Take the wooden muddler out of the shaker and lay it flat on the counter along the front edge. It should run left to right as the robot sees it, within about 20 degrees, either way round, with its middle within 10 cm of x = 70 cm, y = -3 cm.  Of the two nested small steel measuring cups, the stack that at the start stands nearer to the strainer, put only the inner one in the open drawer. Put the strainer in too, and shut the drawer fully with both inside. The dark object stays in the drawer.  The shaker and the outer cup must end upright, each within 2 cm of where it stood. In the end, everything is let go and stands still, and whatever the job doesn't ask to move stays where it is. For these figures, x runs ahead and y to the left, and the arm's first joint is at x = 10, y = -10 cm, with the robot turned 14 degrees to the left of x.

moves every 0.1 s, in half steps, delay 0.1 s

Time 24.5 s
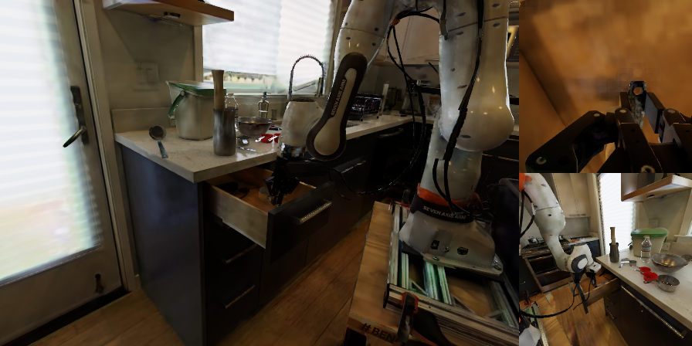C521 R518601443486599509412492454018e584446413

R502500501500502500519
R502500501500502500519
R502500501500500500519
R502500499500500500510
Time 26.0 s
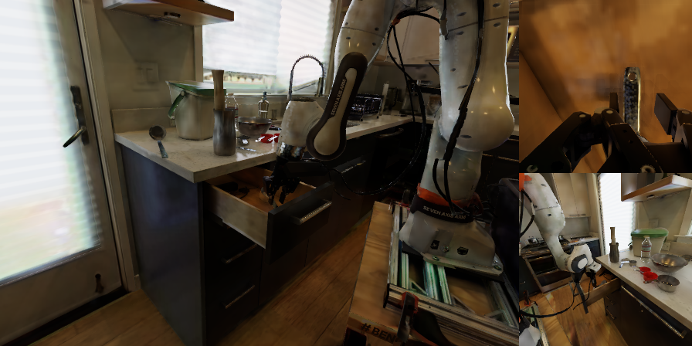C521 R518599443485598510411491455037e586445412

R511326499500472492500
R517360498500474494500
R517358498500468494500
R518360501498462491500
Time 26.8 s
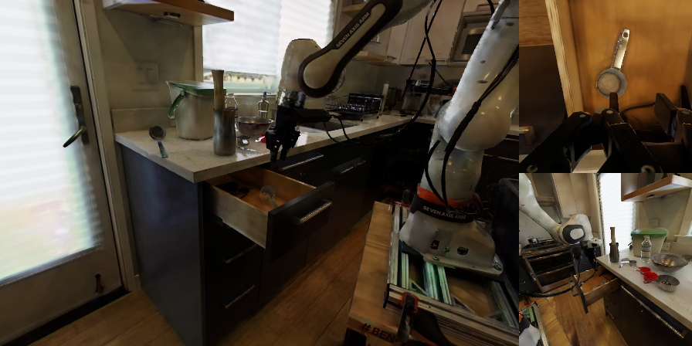C521 R517561448489599508428498431037e613437397

R474456578492456490500
R468482583493460488500
R462496589493462488500
R457502594493464488500
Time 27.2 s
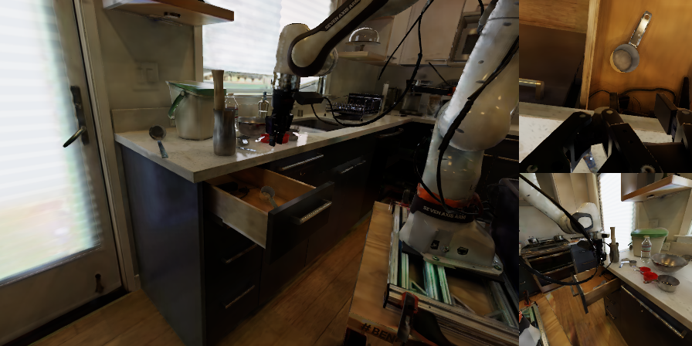C521 R515553460492599506443500418037e611437400

R462504573492470490500
R457506571492472492500
R450506572492472492500
R445504575491472494500
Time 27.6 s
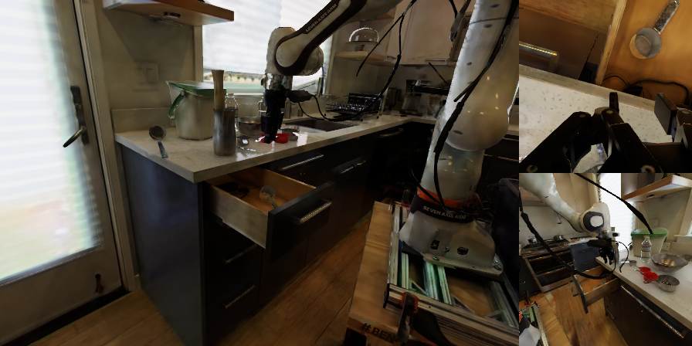C521 R510554472495600505454502411037e602439407

R451504562493476494500
R451506553493480496500
R453506544491484496500
R455504538491486496500
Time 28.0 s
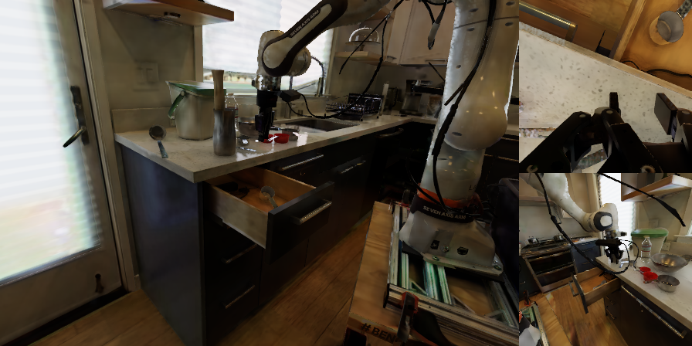C521 R504555481497600505462503407037e594442413

R458502533490486497500
R464500526492488498500
R470500519492488498500
R473498516492490500500
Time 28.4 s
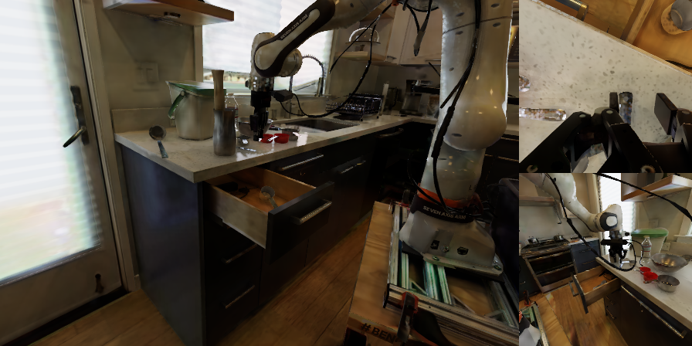C521 R500556486499600505466504406037e589445417

R476498512492490500500
R478498513492490500500
R479498511490490499500
R481498508490492499500
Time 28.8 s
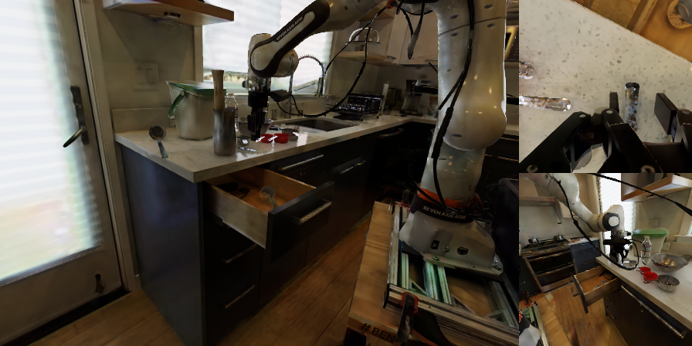C521 R498556489499600505468504405037e586447418

R484498504490494499500
R488498499492494500500
R489496495492494500500
R491496494492494500500
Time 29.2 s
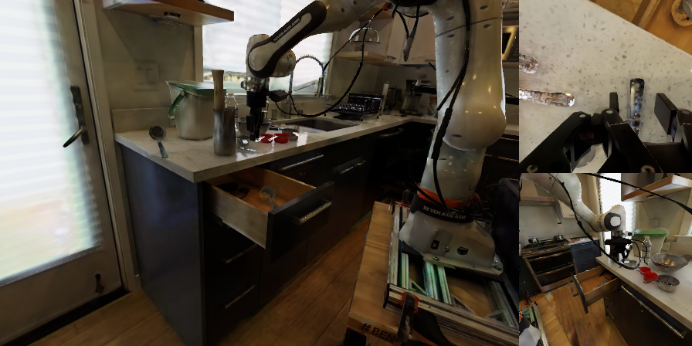C521 R497557490499600505469504405037e585448419

R491494494492494500500
R491496496491494502500
R492498498494496500500
R496500499
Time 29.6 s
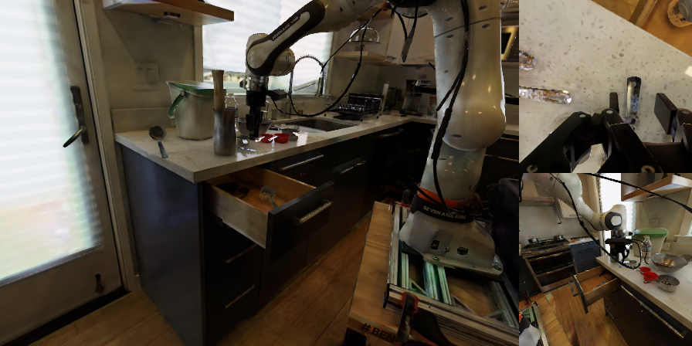C521 R496556490499600502471501404037e584448420

hold
hold
hold
hold
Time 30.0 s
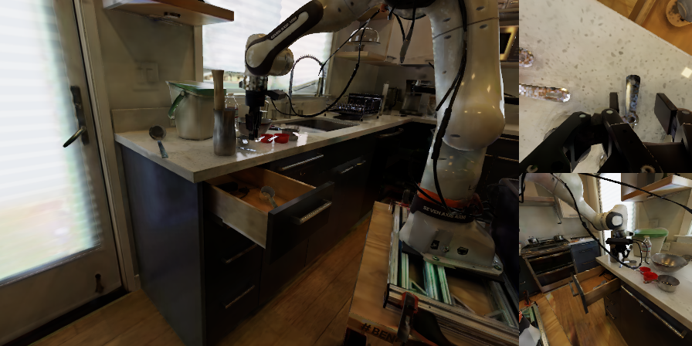C521 R496556490500600500472500404037e584449421

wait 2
R497520497
R493538496
R489552495
R486554498
R485546502
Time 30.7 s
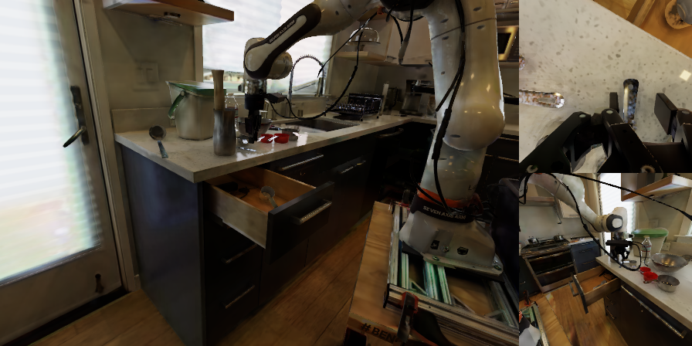C521 R495560489501600499472499404037e582450422

R487536503
R491528504505502505500
R491524504505502505500
R493524502505502505500
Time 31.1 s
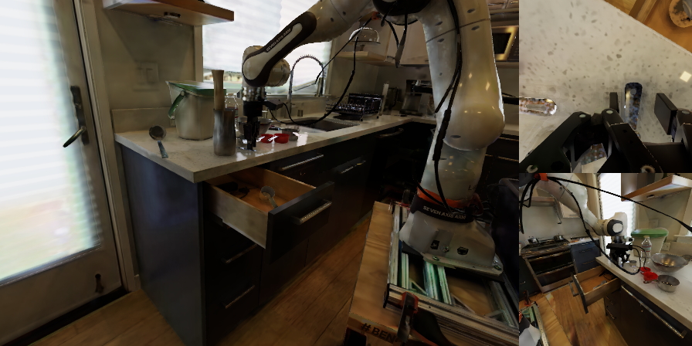C521 R494566489501600499472499404037e580452423

R496524501
R498526499
R499524498
R499518498
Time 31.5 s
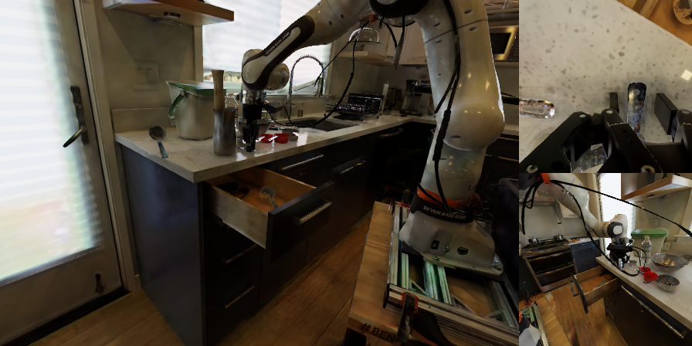C521 R494568489501600499472500404037e579453424

R500500500500500500500
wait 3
R500502500501500502500
R500504500503500503500
R500504500503500503464
R500504500503500503464
R501504498503500503468
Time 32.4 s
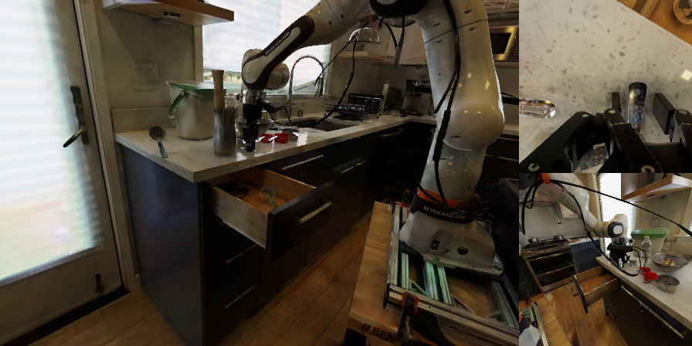C521 R494568490500600499472500404028e579453424

R501506496503500503478
R501508496503500503485
R501508496503500503485
R503508495502500501485
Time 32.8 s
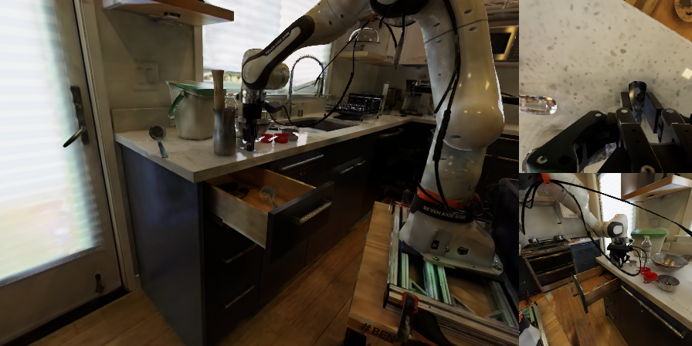C521 R493568490499600500472500404016e579453424

R505508495
R505508495
R505508495
R505508495
R505500495499504502490
R505494495498508506490
R502492486495514513490
